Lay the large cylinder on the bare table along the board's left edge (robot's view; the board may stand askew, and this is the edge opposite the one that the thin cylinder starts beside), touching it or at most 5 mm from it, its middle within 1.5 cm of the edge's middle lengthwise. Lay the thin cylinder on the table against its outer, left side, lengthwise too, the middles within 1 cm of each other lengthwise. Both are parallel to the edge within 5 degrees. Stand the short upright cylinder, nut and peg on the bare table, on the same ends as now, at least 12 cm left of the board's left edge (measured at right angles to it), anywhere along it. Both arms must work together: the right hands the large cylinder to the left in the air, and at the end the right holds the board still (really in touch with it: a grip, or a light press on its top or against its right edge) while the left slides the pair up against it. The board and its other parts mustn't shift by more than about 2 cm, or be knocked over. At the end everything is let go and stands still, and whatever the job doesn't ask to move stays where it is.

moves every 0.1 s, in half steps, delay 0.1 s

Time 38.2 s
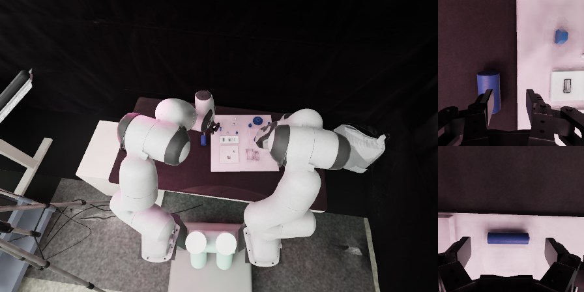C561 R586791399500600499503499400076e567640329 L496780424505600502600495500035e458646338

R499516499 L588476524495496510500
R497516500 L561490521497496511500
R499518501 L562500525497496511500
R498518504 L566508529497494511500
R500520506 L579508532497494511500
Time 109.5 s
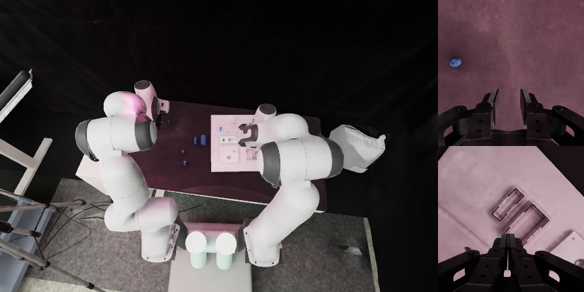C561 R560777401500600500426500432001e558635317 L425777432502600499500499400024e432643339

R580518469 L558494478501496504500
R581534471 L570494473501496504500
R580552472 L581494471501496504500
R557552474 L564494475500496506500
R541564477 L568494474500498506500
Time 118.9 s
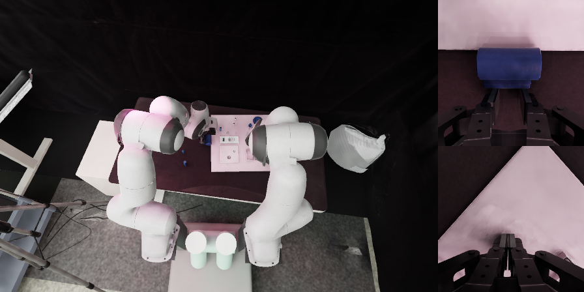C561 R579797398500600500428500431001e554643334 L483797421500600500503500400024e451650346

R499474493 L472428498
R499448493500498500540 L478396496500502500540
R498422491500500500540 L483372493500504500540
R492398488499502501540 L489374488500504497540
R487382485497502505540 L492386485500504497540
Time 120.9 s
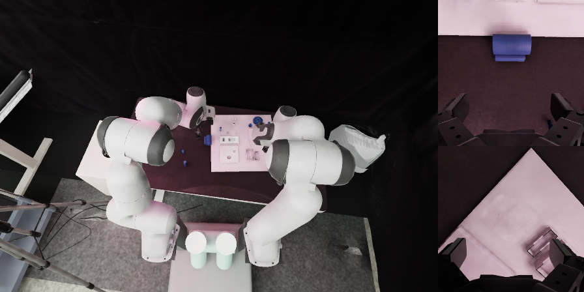C561 R579776399500600501428501430085e563635314 L479774421499600499503499400085e447641334

R497488481 L502494496
R497488481 L502496496
R497488481 L503496497
R497488481 L501496499
R497490484 L501496499
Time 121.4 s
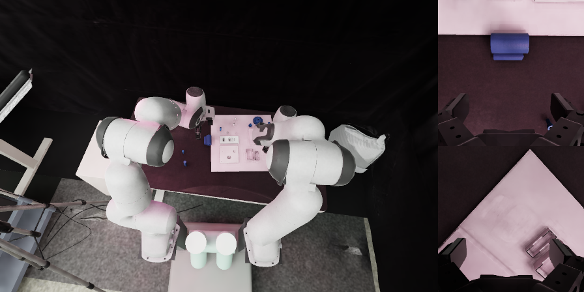C561 R579776398501600500428500431085e564634314 L479774421499600499503499400085e446640333

R497492487 L500496500
R498496491 L500496500
R499498496 L500496500
L501496499
L501496499
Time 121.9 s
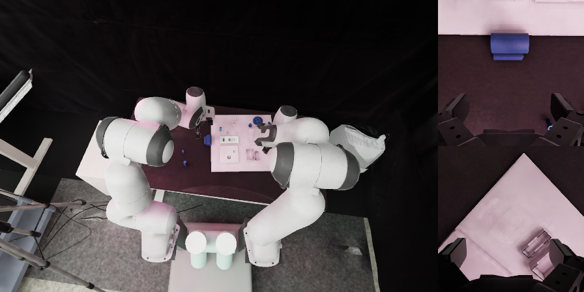C561 R578775397500600500428499431085e565634312 L479774421499600499503499400085e446640333

hold
hold
hold
hold
hold
hold
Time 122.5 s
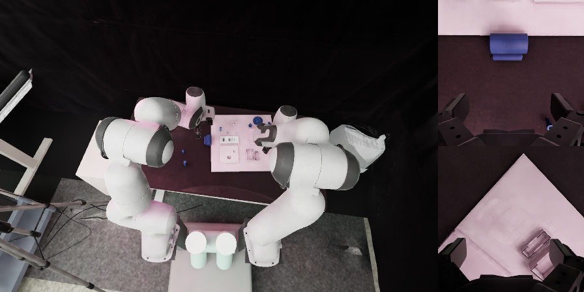C561 R578775397500600499428499431085e565634311 L479773420499600499502499400085e446640332

hold
hold
hold
hold
hold
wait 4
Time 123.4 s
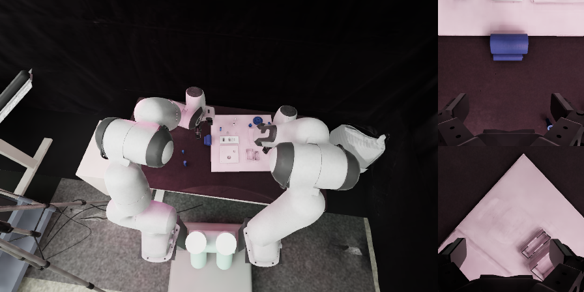C561 R578775397500600499428499431085e565634311 L479773420499600500502500400085e446640332

hold
hold
hold
hold
hold
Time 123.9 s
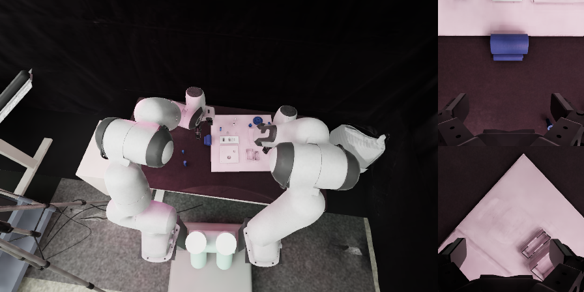C561 R578775397500600499428499431085e565634311 L479773420500600500502500400085e446640332

done
